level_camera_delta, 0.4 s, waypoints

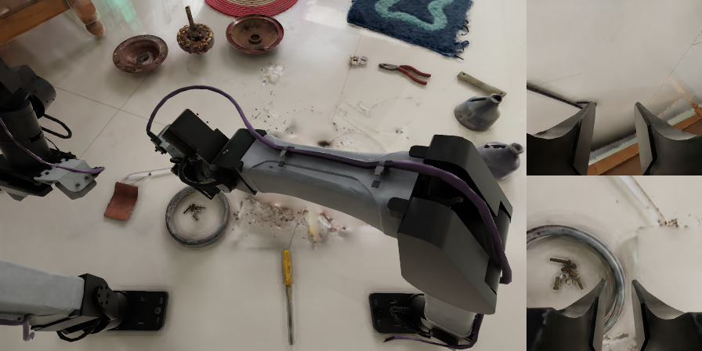R -136 507 212, -52 80 28, 49 2 87, 26. L -461 430 168, -25 88 -41, -17 -45 -87, 42. Camera 551, 0 91 41, 100 0 0

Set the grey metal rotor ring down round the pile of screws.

R532444489499499501501 L500500500500500500501
